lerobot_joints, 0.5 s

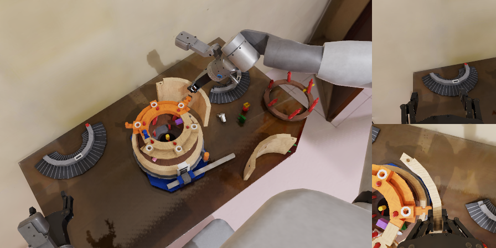R joints 76 68 -87 -97 101 49 -19, 513 -302 212, 48 16 -86, 29 -96 -2, 13. L joints -14 68 56 -121 -58 -9 42, 469 216 214, 96 -15 -25, -16 -99 -1, 72. Camera 130 48 901, 37 -31 -88, -65 -76 0
{"right_j1.pos": 75.7, "right_j2.pos": 67.6, "right_j3.pos": -87.0, "right_j4.pos": -97.1, "right_j5.pos": 101.1, "right_j6.pos": 48.9, "right_j7.pos": -18.6, "right_grip.pos": 18, "left_j1.pos": -13.6, "left_j2.pos": 67.5, "left_j3.pos": 56.1, "left_j4.pos": -120.6, "left_j5.pos": -58.1, "left_j6.pos": -8.7, "left_j7.pos": 41.6, "left_grip.pos": 99}

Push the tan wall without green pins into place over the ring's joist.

{"right_j1.pos": 75.7, "right_j2.pos": 67.4, "right_j3.pos": -87.0, "right_j4.pos": -97.6, "right_j5.pos": 102.4, "right_j6.pos": 49.1, "right_j7.pos": -19.8, "right_grip.pos": 0, "left_j1.pos": -13.5, "left_j2.pos": 67.5, "left_j3.pos": 56.1, "left_j4.pos": -120.6, "left_j5.pos": -58.1, "left_j6.pos": -8.7, "left_j7.pos": 41.6, "left_grip.pos": 100}
